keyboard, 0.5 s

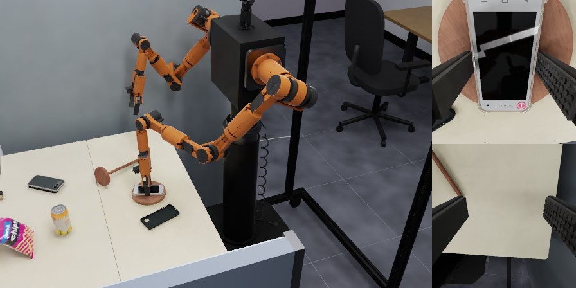R -391 1122 1917, -23 96 -13, -39 4 92, 72. L -289 1288 1543, 1 100 0, -4 0 100, 62. Base. Camera 1319, 0 56 83, 100 0 0

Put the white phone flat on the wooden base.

L> a2 f4 w2 z10
